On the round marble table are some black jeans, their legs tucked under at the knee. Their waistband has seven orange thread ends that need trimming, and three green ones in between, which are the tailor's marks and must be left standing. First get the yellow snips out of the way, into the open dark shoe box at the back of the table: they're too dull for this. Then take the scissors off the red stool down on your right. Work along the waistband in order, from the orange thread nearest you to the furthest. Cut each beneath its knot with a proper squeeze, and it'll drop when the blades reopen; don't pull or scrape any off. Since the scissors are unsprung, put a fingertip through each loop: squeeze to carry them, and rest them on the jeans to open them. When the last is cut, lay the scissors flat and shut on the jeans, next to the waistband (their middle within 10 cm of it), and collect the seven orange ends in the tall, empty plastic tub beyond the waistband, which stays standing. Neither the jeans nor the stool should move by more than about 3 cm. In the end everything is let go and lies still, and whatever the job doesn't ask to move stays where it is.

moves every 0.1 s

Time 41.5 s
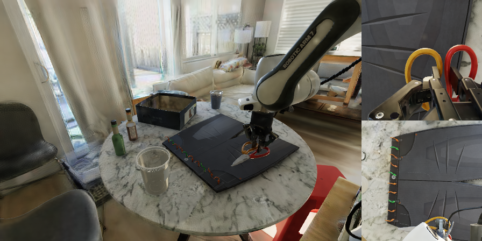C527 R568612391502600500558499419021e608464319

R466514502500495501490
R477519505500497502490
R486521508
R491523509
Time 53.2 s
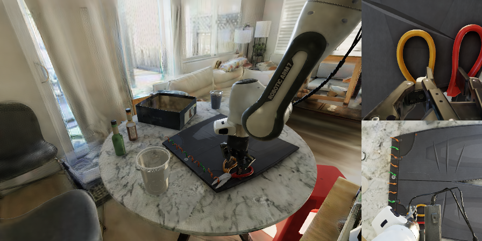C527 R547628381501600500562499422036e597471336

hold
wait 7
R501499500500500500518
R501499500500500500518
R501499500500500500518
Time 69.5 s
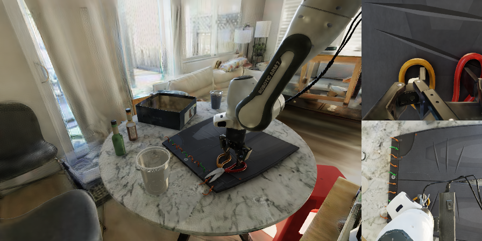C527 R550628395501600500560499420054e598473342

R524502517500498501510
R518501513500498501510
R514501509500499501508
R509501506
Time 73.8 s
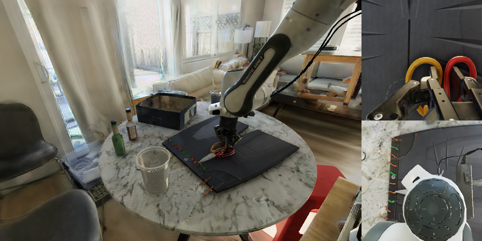C527 R546626415499600500562501422029e598479350

R499508506500501498510
R499508506
R500508505
R500507504
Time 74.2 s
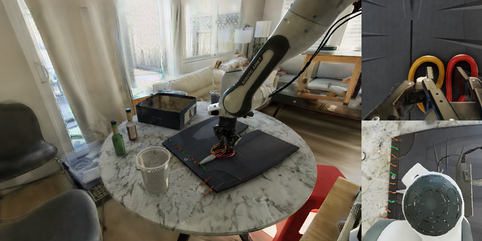C527 R545627416500600500561500421036e597479351

R501505503
R501502502
hold
hold
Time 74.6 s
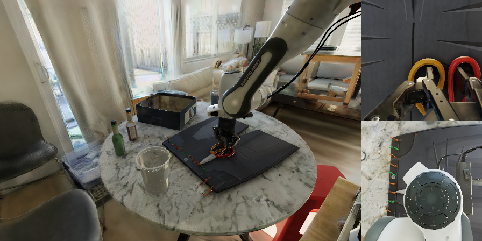C527 R545628417501600500561500421036e596480353

hold
R493500495
R487500490
R487500491
R486500489500501500500
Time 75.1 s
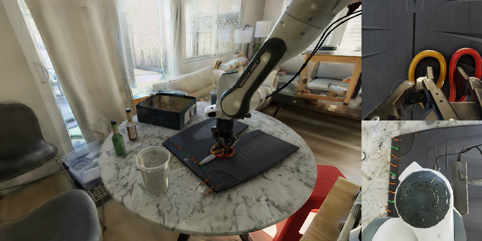C527 R542628415501600500561500421036e595480352

R488501490
R489501491
R490501492
R492501493
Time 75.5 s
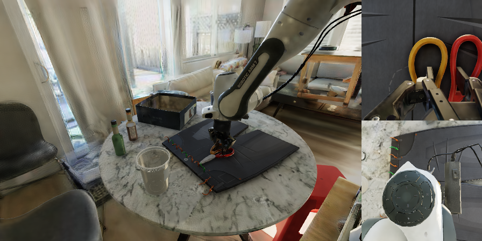C527 R539628413501600500561500420036e594480351

R495501495
R497501496
R499501498499500501522
R499501498499500501522
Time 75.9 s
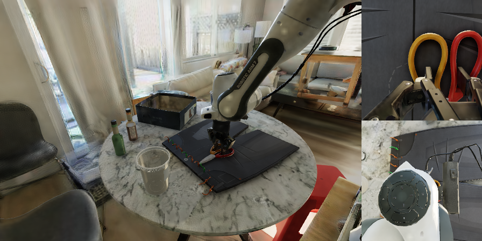C527 R538628412501600500560500420043e594480351

R499501498499500501519
R499501498499500501510
R499500498
hold
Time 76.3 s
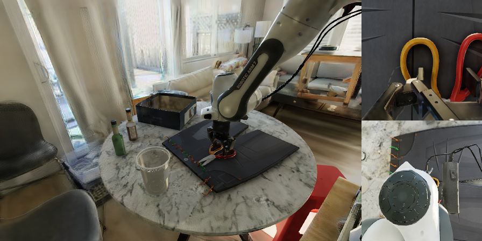C527 R538628412501600500560499420058e594481351

hold
hold
hold
hold
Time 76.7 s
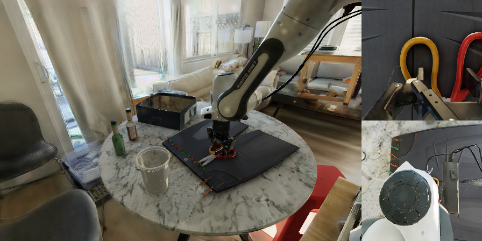C527 R538628412500600500560499420058e594481352

hold
R498500497
R496500496
R494500494
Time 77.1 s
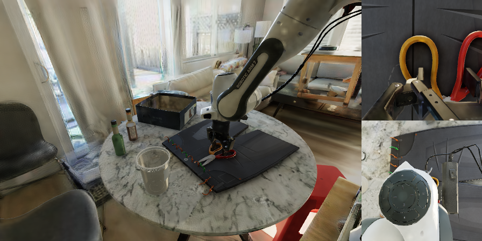C527 R537628411500600499560500420058e594481352

R494500495
R496501496
R498501497
R499501498
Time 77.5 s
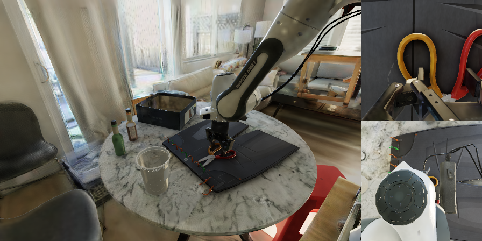C527 R536628411500600499561499421058e594481352

R499501498
R499500498
R499500498
hold
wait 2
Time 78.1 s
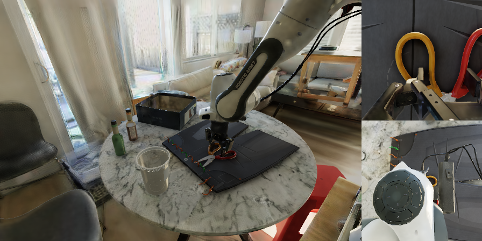C527 R536628410500600499561499421058e593481351

R502500501
R502500501
hold
hold
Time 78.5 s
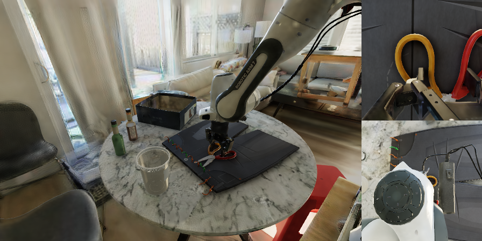C527 R536629410500600499560499420058e593481351

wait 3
R495499495
R491499492
R489498489
R490498490
R491498491
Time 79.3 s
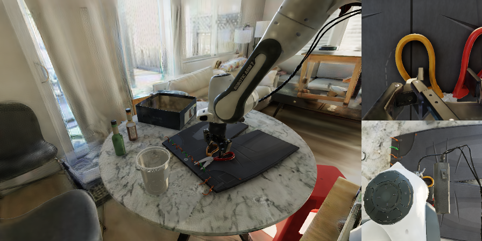C527 R533629408500600499560499420058e592481351

R493498492
R493498492
R493498492
R494498493
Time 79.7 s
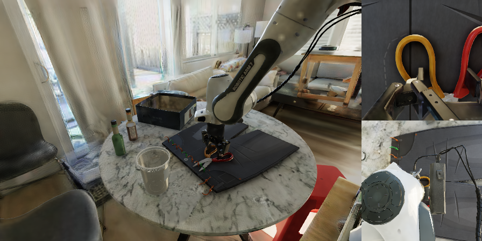C527 R531629406500600499560499420058e591481350

R497497495
R499497497
R500497498
R500497498
R500497498
R500497498
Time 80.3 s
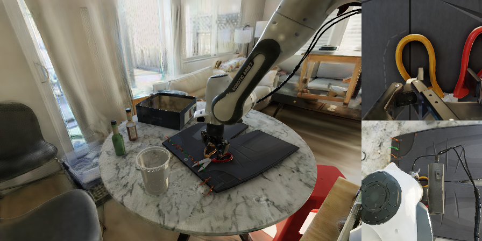C527 R531629405500600499560499420058e591481350

R501497498501500500460
R501497499501500500460
R501497500501500500460
R501499501501499500460
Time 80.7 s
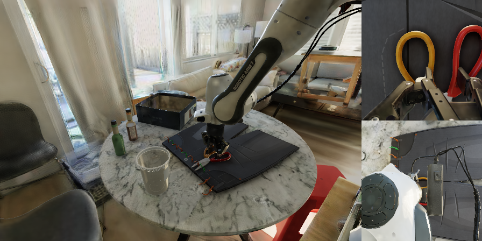C527 R531628404500600499560499420038e591480349

R500500502501499500462
R500500502500499500463
R501500501500500500463
R501501501
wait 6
